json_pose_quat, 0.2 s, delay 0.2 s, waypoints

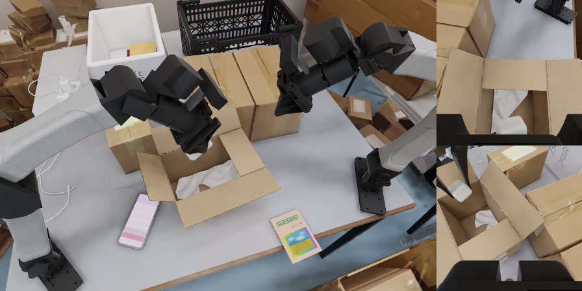R 142 -176 289, 29 65 -70, 91 -42 -1, 0. L 118 38 261, 12 -61 -79, -98 -19 0, 37. Camera -248 83 766, 56 -14 -81, -25 -97 0
{"right": {"position": [0.142, -0.176, 0.289], "rotation": [0.211, -0.777, -0.497, -0.323], "gripper": 0.000}, "left": {"position": [0.118, 0.038, 0.261], "rotation": [0.207, 0.728, -0.602, 0.254], "gripper": 0.037}}

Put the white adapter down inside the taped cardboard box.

{"right": {"position": [0.142, -0.175, 0.289], "rotation": [0.214, -0.774, -0.499, -0.325]}, "left": {"position": [0.116, 0.036, 0.237], "rotation": [0.195, 0.727, -0.617, 0.231], "gripper": 0.015}}
